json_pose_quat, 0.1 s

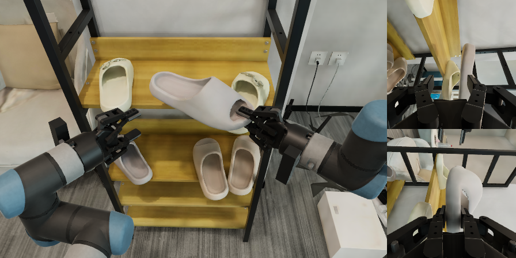R 646 -104 925, 60 80 -1, -2 2 100, 21. L 623 153 918, 76 -63 -13, 6 -13 99, 55. Camera 151 -9 1401, 69 3 -72, 4 -100 -1
{"right": {"position": [0.646, -0.104, 0.925], "rotation": [0.230, 0.214, 0.676, 0.667], "gripper": 0.021}, "left": {"position": [0.623, 0.153, 0.918], "rotation": [0.588, 0.690, 0.298, 0.299], "gripper": 0.055}}

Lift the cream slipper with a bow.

{"right": {"position": [0.654, -0.087, 0.929], "rotation": [0.266, 0.270, 0.679, 0.629], "gripper": 0.000}, "left": {"position": [0.634, 0.167, 0.907], "rotation": [0.565, 0.651, 0.365, 0.352], "gripper": 0.057}}
